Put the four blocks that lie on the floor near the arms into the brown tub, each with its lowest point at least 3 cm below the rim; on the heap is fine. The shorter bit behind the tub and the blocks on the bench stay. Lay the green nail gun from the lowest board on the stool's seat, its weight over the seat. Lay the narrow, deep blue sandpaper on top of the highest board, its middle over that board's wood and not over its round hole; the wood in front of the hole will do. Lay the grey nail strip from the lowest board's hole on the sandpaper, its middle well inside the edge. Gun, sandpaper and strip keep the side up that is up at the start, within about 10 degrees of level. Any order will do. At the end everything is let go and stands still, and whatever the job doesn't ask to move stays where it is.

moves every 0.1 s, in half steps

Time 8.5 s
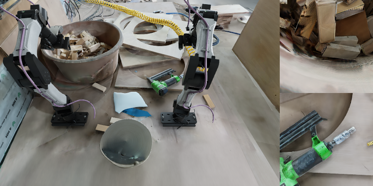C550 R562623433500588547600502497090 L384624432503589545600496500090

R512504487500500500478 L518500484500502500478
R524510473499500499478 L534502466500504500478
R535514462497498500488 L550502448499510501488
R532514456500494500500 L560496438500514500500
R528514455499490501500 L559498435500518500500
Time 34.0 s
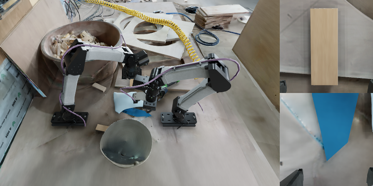C550 R506681371490600500513501599052 L482675425501592539600498502067

R485546508501500490500 L498566528
R483546506501498490500 L500558533
R486530506503498494500 L501538525
R487528505503500494500 L502534521
R490526505503500494500 L501532520
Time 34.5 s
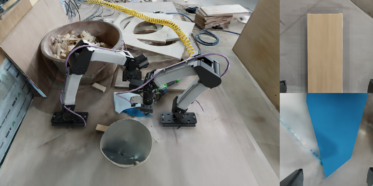C550 R503688372495600499513502599052 L482682429500592539600499502067

R493524505 L499532516
R496524504 L495536514
R496520504 L496532513
R497522503504500496500 L496532513
R499516501 L496528513
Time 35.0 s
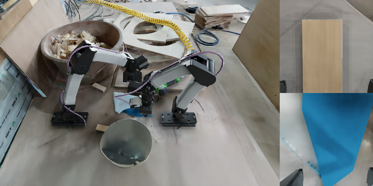C550 R502692372497600499513502599052 L482686431501592539600498502067

R497516503 L495528512
R499518501503500494500 L495528512
R500520503503500494500 L495530512
R503516503 L495526509
R503508503 L495522506
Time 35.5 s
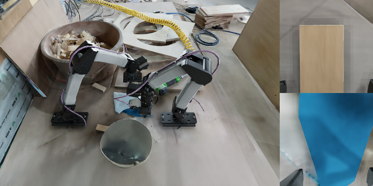C550 R502695372498600499513502599052 L482688432500592540600498502067

R503506503 L494518503
R504504501 L494518503
R504504501 L494518503
R506504500 L494516503
R506504500 L493514502
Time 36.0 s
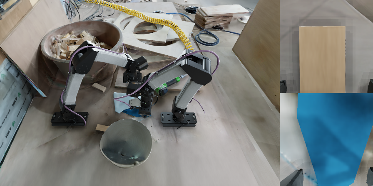C550 R502695372498600499513501599052 L481689432501592539600498502067

R504502501 L496510502
R503502500 L500504500
hold
hold
hold
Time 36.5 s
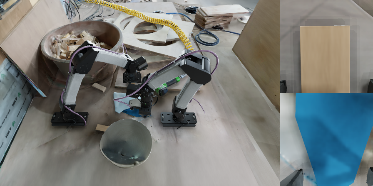C550 R502695372499600500513500599052 L481690432501593538600498502067

hold
R501506499 L500498500501500499460
R501512499 L500498500501500499460
R500514500 L500498500501500499460
R496512502 L500498500500500500466
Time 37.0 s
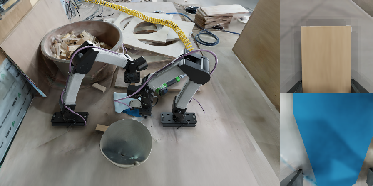C550 R503697372501600500513500599052 L481690433501593538600498502035

R493512502 L500498500501500501466
R496512502500500503460 L500498500500500500466
R496512502499500501460
R497512500499500501464
R500512500500500500464
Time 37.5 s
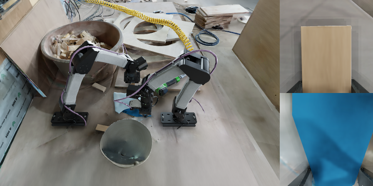C550 R502697372500600500513500599038 L481690433501593538600498502035

R500512500500500500464
R500512500
R500512500
R500512500
R500512500
R500512500
R500512500
R500512500
R500512500
R501502487 L497472500501502501490
R505492474 L497444500
R507494457 L494416503503504500490
R510494444 L496390510506506497490
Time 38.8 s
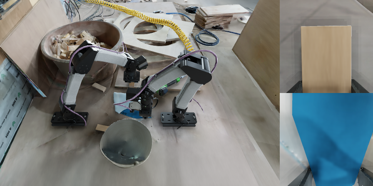C550 R503696368501600502511498599038 L480687432499593537600501500035

R509494457496504502490 L498394511507504493490
R514486461496506502490 L494390516507506493490
R514478464494508503490 L487394515506508497490
R511476467494506503490 L488410510504508498490
R520456478492508503490 L486398512504510496490
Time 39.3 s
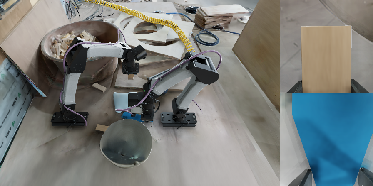C550 R505694361499600501511499599038 L479671435502592539600499497035

R528438487490508502490 L484388512505512494490
R536422503490508505490 L480374516505514494490
R537416515492508503490 L477366519508516494490
R543424533493510502490 L473372518508518494490
R549432542494506497490 L470382516507518495490
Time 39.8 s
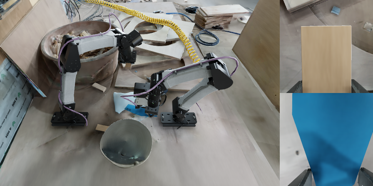C550 R511681365495600499520502598038 L476652439507591542599497489035

R549440550496504496490 L468394514504518496490
R546444553497500497490 L470400516504518496490
R544450556497498500490 L468408514503518497490
R539454558499496501490 L467412513504518496490
R535460562500496503490 L465418514504518496490
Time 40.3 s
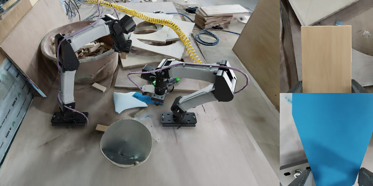C550 R520673378498600500531501595038 L471637445512590542598496481035

R531464567503494503490 L461424516503518497490
R530468571503492503490 L458428519504518496490
R527472574506492503490 L457436523504518496490
R526474578506492503490 L456452525500518497490
R523474581507494504490 L456454527501518496490
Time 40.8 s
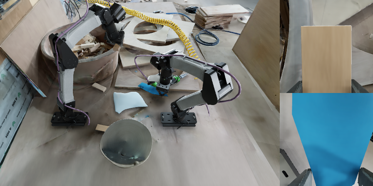C550 R527669392499600500537501593038 L461627450516590542596496473035

R522474585510494504490 L458462532501518496490
R521476590513496504490 L459478533499520499490
R523476594513496504490 L460492534497520500490
R523478597513498504490 L462500539497520500490
R524478598514500502490 L462510539497518500490
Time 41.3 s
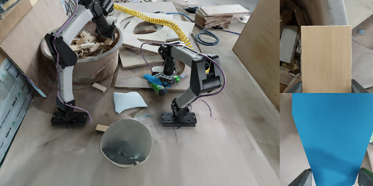C550 R533667408499600501541499591038 L450624458518590540594496467035

R524478595514500502490 L465514541499518499490
R526478597516502501490 L471520541501518499490
R527478598516502501490 L474528541501518499490
R527478598516504501490 L481540542501516499490
R530478598516504501490 L485542543503514497490
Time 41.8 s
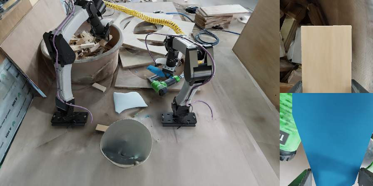C550 R539665424500600506545495589038 L440630464517592534592497461035

R530478598514504499490 L491544546504512496490
R531480596514506499490 L494546546507512495490
R531480596511506499490 L498548544508510494490
R533482595511506499490 L499552543508508494490
R533482595511506499490 L500546541511508494490
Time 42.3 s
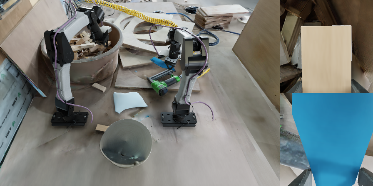C550 R545664442502600510551491586038 L435643468516594530591498458035

R534484591511506499490 L502540542511506494490
R534484591510508498490 L502540542514506494490
R535486592510508498490 L502542542514506494490
R535488589508508497490 L502550540511506494490
R536492585507508498490 L502548540511504494490
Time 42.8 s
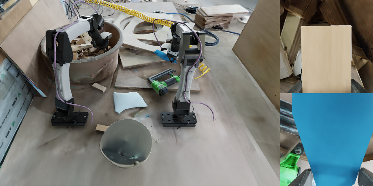C550 R550663460504599514555486582038 L433655472516594530590499456035

R538494580506510497490 L503550541511504494490
R538496580503510497490 L503558538508504494490
R539502576501510499490 L503562535507504495490
R536504568500510497490 L504556534505504494490
R530506547499510499490 L507542531508504494490
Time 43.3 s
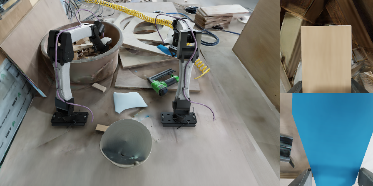C550 R556665476507598516559483579038 L431666475515594530589500455034

R524508536496508499490 L507536528508504494490
R521508527497508500490 L508532524507504493490
R521510525497506500490 L507532522507502493490
R521510519497506500490 L507530520507502493490
R518506516 L508524518505502494490
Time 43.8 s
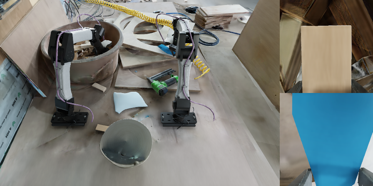C550 R558668481508599513561485578038 L431672476516594531589500454034

R516506512497504500490 L508518518505502494490
R513508509 L508518518504502493490
R513512509497504500490 L508520515504502493490
R515514508496504502490 L508526512503502494490
R515510508 L508522512503502494490
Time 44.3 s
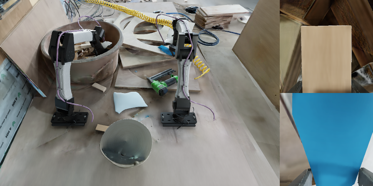C550 R558670483508599511561486578038 L430675477516593532589500454034

R513504506 L508514512503502494490
R511498502 L508508512504502493490
R510496504 L509506511504502493490
R512496505 L508506510503502494490
R512496505 L508504510503502494490
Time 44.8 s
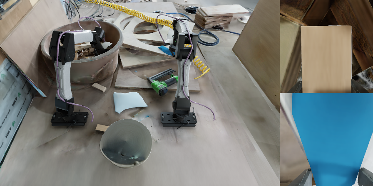C550 R559670483508599510562487578038 L431676477517593532589499454034

R509498505 L506504508
R506500503 L505504507
L504504504
L503504500
L501504499
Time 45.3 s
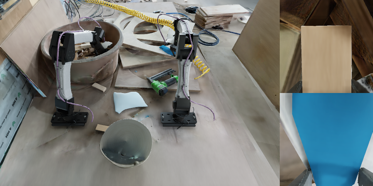C550 R561670483509599510562487577038 L431676479519592533588498453034

L500504497
L500504497
L500504497
L500504497
L500504497
L500504497
L500504497
L500504497
L500504497
L500504497
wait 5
R497500500500500500520 L500502497500500500520
R499500501500500500520 L500502497500500500520
R500500500500500500518 L500502497500500500518
L500492503
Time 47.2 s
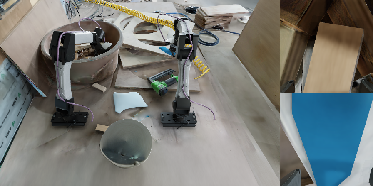C550 R561670483508599511562486577056 L432678478520592533588498453053

L499492504
L499492504
R499478499506500500500 L497464500
R499452499511500499500 L496438499
R498430496517500499500 L495412487
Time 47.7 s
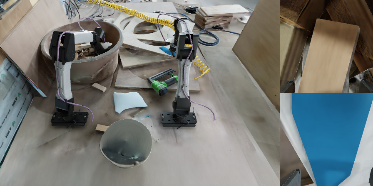C550 R561670483508599511562486577056 L431676477519593531588497453053

R497408492521500498500 L496392483
R494396483521502498500 L496386463506500500515
R490400475520502499500 L498380449507500498515
R490418464513506501522 L496378442508504497508
R485432457507508501522 L493384439508506497500
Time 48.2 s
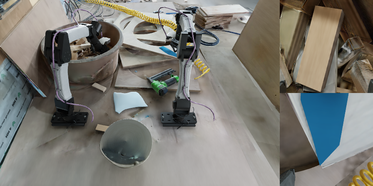C550 R560655481509598520564479574072 L430662471519593530588497453067

R480438454506512503512 L491394435506512497500
R477438451506516503500 L491402432503516497500
R475440447506522503500 L491402432501520499500
R475440444506528503500 L490398434503522497500
R479446443504534504500 L490390437504526496500
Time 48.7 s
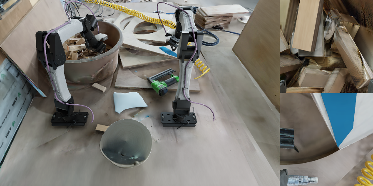C550 R556647473508598520572480567078 L428650460522594526584496446067

R482452443504538504500 L487384437507526495500
R483460444504540504500 L484388431506528497500
R483464447503542503500 L485396424506528497500
R485468451504542501500 L490410413503530497500
R488470454504544501500 L492418406503530497500
